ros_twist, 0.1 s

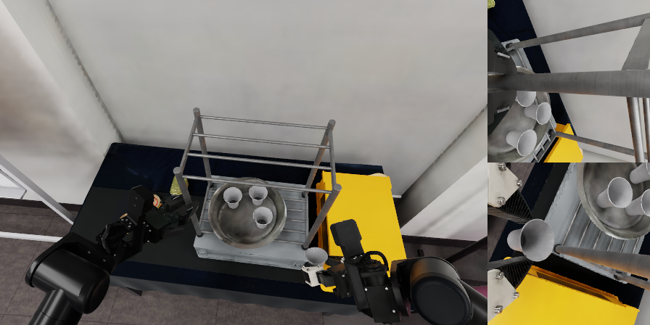R 399 -182 224, 39 16 -91, 37 -93 0, 52. L 493 192 349, 74 -47 -47, -53 -85 0, 18. Camera 152 3 1051, 57 7 -82, 12 -99 0

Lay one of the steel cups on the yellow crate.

right_twist: {linear: {x: 0.009, y: -0.055, z: -0.013}, angular: {x: -0.05, y: 0.11, z: -0.02}}
right_gripper: {position: 0.011}
left_twist: {linear: {x: 0.000, y: 0.000, z: 0.000}, angular: {x: 0.00, y: 0.00, z: 0.00}}
left_gripper: {position: 0.000}
